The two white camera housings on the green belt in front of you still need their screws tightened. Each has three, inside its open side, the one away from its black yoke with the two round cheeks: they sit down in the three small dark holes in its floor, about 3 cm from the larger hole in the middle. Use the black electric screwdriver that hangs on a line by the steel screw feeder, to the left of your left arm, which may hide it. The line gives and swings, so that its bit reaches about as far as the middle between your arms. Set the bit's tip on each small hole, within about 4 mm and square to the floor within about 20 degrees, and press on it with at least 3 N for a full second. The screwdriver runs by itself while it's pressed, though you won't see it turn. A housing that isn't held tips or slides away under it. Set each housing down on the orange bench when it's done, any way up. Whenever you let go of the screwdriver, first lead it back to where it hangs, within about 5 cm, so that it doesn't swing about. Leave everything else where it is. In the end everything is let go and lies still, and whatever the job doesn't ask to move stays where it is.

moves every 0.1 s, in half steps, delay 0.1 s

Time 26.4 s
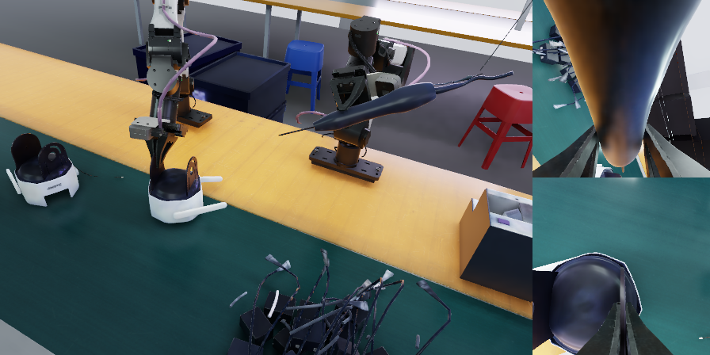C536 R448619416491585449401499515003 L544579407471525408459409489035

R501494494
R500498496
hold
hold
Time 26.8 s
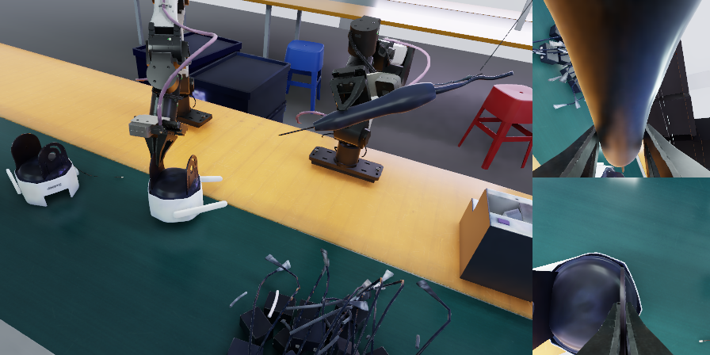C536 R448617415491584446401499515003 L544579407471525408459409489035

hold
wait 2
R500470502502502496498
R502442502503502494498
R504418502505504492498
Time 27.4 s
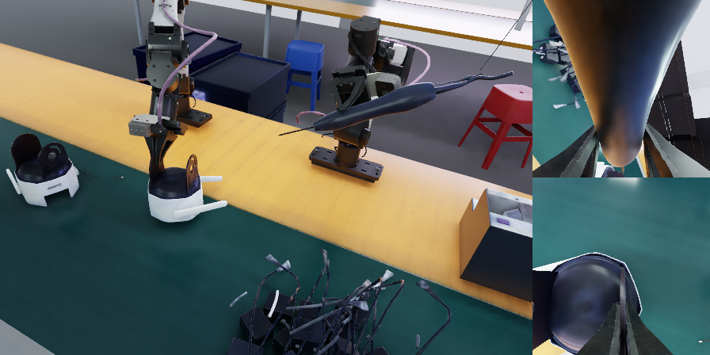C536 R448616415492584446401500515003 L544579407471525408459409489035

R507440511512510479498
R510478523523516468498
R513518533536520459498
R517538538543520454498
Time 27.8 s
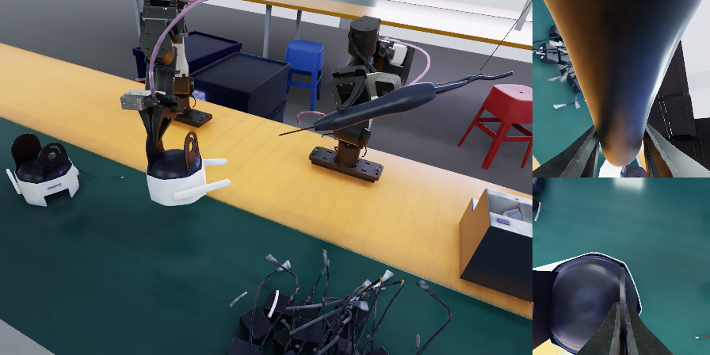C536 R449602412497583444402509518003 L544579407471525408459409489035

R521546534545520450498
R525550532545522448498
R527548533545522448498
R531544531543522446498
